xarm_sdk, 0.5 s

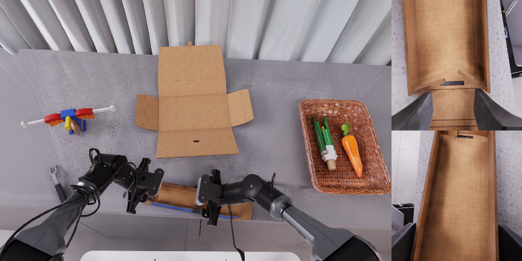R 221 -13 27, 6 67 -74, 100 -10 -1, 70. L 241 133 29, 0 -29 -96, -98 20 -5, 36. Camera -3 -10 854, 49 0 -87, 1 -100 0
right.set_servo_cartesian([220.6, -13.2, 26.8, -179.6, -42.3, 84.1])
right.set_gripper_position(588)
left.set_servo_cartesian([241.4, 133.0, 29.0, -176.8, -16.3, -102.2])
left.set_gripper_position(307)

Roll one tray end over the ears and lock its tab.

right.set_servo_cartesian([218.1, -12.3, 27.8, -179.5, -42.4, 84.2])
right.set_gripper_position(576)
left.set_servo_cartesian([242.0, 138.5, 60.6, -173.0, -22.1, -97.6])
left.set_gripper_position(242)
